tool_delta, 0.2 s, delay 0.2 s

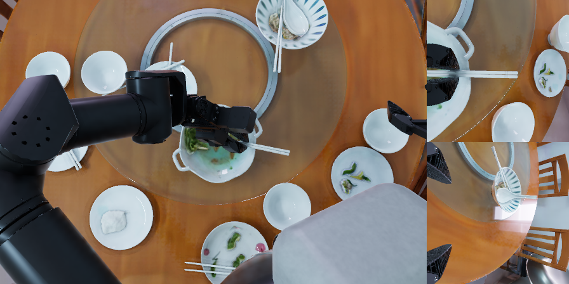R 431 787 272, -32 58 75, 92 0 39, 92. L 79 912 178, 56 81 -15, -25 -1 -97, 10. Camera 1002, 0 98 20, 100 0 0

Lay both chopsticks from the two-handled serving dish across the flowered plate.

L516500477500500500490
